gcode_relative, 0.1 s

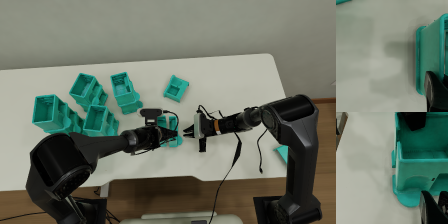R 279 -38 61, 0 85 -52, 100 -1 -1, 12. L 277 81 83, 36 0 -93, 0 -100 1, 2. Camera 25 8 852, 40 3 -91, -1 -100 -4

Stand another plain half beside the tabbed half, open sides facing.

T1 G91 G1 X0.0 Y0.0 Z0.0 A0.1 B0.3 C-0.2 S12.1
T2 G91 G1 X1.1 Y-1.3 Z-3.7 A-0.1 B0.4 C-0.4 S0.0
